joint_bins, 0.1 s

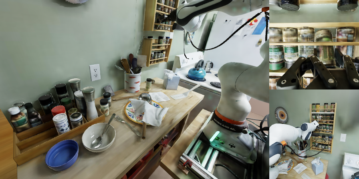R joints 52 -30 -67 -126 -9 189 -19, 647 -232 551, 97 -6 -24, 6 100 0, 47. Camera 19 633 469, 63 -62 -47, -68 -73 6

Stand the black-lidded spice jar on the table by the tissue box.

130 125 126 126 126 135 127 18
